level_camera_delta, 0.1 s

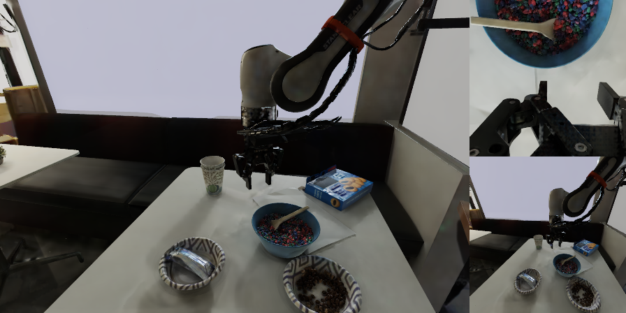R 62 322 558, 2 100 -3, -93 1 -36, 58. Camera 466, -1 39 92, 100 2 0

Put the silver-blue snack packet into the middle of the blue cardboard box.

R421505440501457501499
